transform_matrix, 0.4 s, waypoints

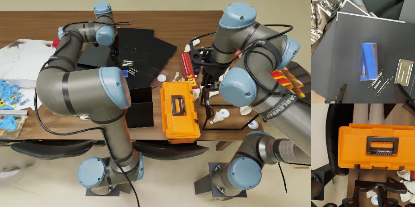R 292 -143 398, -1 6 -100, 100 9 0, 28. L 621 276 198, -1 0 -100, 100 7 -1, 67. Camera -108 41 993, 48 1 -88, 1 -100 -1
right matrix: -0.094 0.996 -0.006 0.292 0.993 0.094 0.065 -0.143 0.065 0.000 -0.998 0.398; gripper: 0.028
left matrix: -0.067 0.998 -0.007 0.621 0.998 0.067 0.004 0.276 0.005 -0.007 -1.000 0.198; gripper: 0.067

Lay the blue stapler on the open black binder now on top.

left matrix: -0.067 0.998 -0.003 0.622 0.998 0.067 0.005 0.276 0.005 -0.003 -1.000 0.199; gripper: 0.068
